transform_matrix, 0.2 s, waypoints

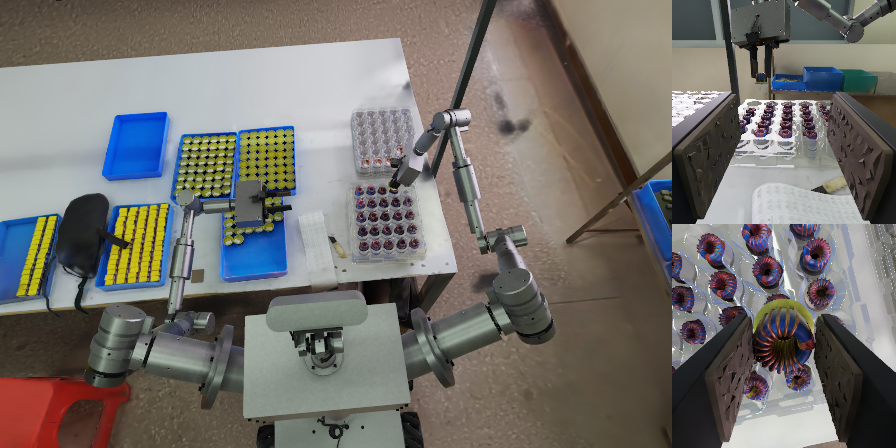R 563 -272 166, -1 32 -95, 94 -32 -11, 30. L 502 92 201, 0 -100 1, -100 0 0, 44. Camera -180 -25 1315, 46 -2 -89, -9 -100 -2
right matrix: 0.339 0.941 -0.006 0.563 0.891 -0.320 0.321 -0.272 0.300 -0.114 -0.947 0.166; gripper: 0.030
left matrix: -0.001 -1.000 -0.003 0.502 0.006 0.003 -1.000 0.092 1.000 -0.001 0.006 0.201; gripper: 0.044

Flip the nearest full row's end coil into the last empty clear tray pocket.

right matrix: 0.165 0.986 -0.003 0.585 0.979 -0.163 0.123 -0.305 0.121 -0.023 -0.992 0.150; gripper: 0.025
left gripper: 0.043
